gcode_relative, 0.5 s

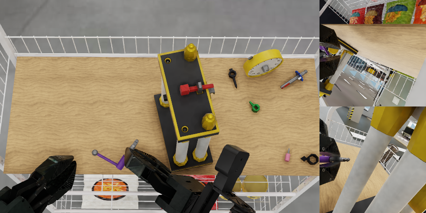R 495 85 90, 64 68 -36, 15 -57 -81, 7. L 478 205 75, 73 -64 -25, 48 21 85, 12. Camera 238 30 1025, 35 0 -94, 1 -100 0

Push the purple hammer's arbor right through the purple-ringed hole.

T1 G91 G1 X9.5 Y9.1 Z-6.1 A15.9 B8.6 C-6.3 S1.3
T2 G91 G1 X0.0 Y0.0 Z0.0 A0.0 B0.0 C0.0 S13.0
